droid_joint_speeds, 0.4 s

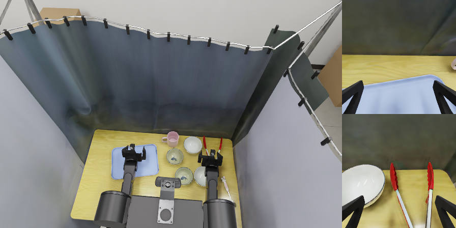R joints 5 5 -2 -105 -5 0 33, 440 -242 123, 93 -3 -38, -3 -100 1, 99. L joints -4 -4 1 104 4 1 -31, 443 228 119, 93 1 -37, 2 -100 0, 99. Camera -137 -8 1357, 57 2 -82, 7 -100 2

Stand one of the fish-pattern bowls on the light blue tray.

[0.12, 0.04, -0.05, -0.19, 0.07, -0.04, 0.33, 0.16, 0.04, 0.02, -0.08, 0.04, 0.02, -0.08, -0.26, 0.13]
